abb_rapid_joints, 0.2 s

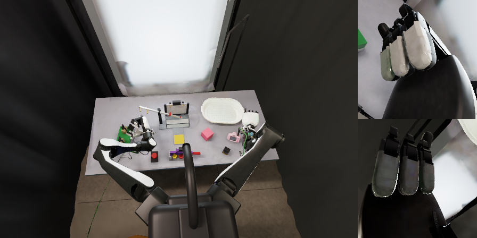R joints -82 -33 47 58 78 -74, 425 -421 169, 55 17 -82, -81 35 -47, 94, tips 29 130 73, 31 13 84, 25 72 2, 41 69 -11, 56 66 -23. L joints 45 -68 52 103 72 16, 445 330 114, 12 73 -67, 98 -21 -6, 72, tips 25 -122 76, 29 -26 86, 11 -76 7, 25 -76 -5, 40 -76 -18. Camera -139 41 1219, 50 -3 -87, -5 -100 1
T_ROB_R: MoveAbsJ [-82.0,-33.1,46.7,57.8,77.6,-73.8], vmax, fine, tool0;
T_ROB_R: g_MoveTo 94.0;
T_ROB_R: Set_thumb [29.2,129.9,72.9];
T_ROB_R: Set_index [30.9,12.6,84.3];
T_ROB_R: Set_middle [25.0,71.7,1.7];
T_ROB_R: Set_ring [40.7,68.7,-10.5];
T_ROB_R: Set_little [56.1,65.7,-22.8];
T_ROB_L: MoveAbsJ [44.6,-67.8,52.0,102.8,72.0,16.2], vmax, fine, tool0;
T_ROB_L: g_MoveTo 72.3;
T_ROB_L: Set_thumb [25.1,-121.6,75.6];
T_ROB_L: Set_index [29.5,-26.3,85.7];
T_ROB_L: Set_middle [10.8,-76.3,7.1];
T_ROB_L: Set_ring [25.3,-76.4,-5.0];
T_ROB_L: Set_little [40.5,-76.1,-17.8];

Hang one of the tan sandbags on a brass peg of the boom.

T_ROB_R: MoveAbsJ [-81.5,-33.2,46.8,57.7,77.4,-73.9], vmax, fine, tool0;
T_ROB_L: MoveAbsJ [50.0,-77.1,61.8,108.0,80.7,17.3], vmax, fine, tool0;
T_ROB_L: g_MoveTo 69.0;
T_ROB_L: Set_thumb [25.0,-122.2,75.6];
T_ROB_L: Set_index [29.4,-25.7,85.8];
